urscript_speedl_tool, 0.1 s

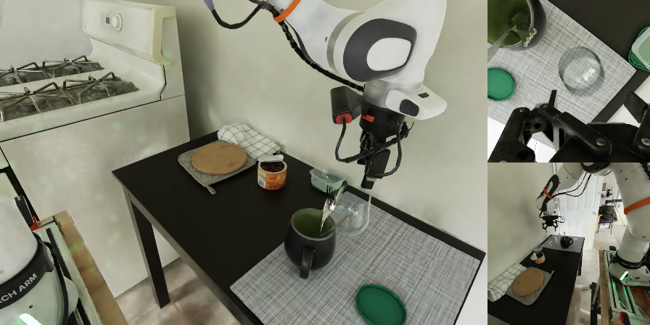R 263 357 500, -1 100 1, 24 0 97, 87. Camera 520, 0 54 84, 100 -1 0

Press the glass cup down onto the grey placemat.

speedl(in_tool([0.000, 0.000, 0.000, 0.00, 0.00, 0.00]), a=5)
rq_move(0)
